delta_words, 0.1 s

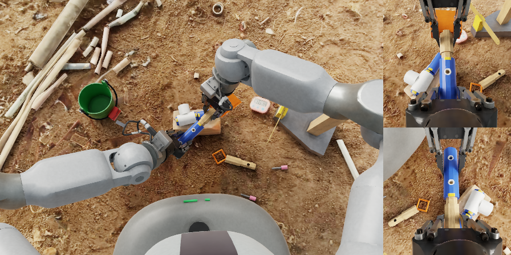R 56 1023 312, -17 97 -19, -68 2 73, 29. L -13 1046 246, 45 79 42, 68 0 -73, 32. Camera 1255, 0 97 26, 100 0 0

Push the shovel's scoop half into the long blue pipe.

R left 8 down 3 near 9 tipaway 0 close 29 L right 1 tipaway 0 close 32
